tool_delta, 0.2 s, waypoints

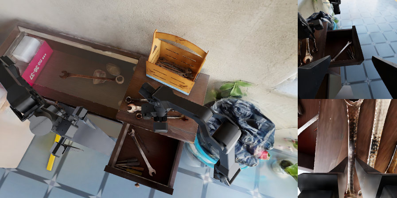R 57 866 251, 2 100 -3, 2 3 100, 11. L -232 704 117, 70 65 -31, -41 1 -91, 86. Camera 881, 0 93 37, 100 0 0

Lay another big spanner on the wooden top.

R500500498500500500517 L500500500500500500500
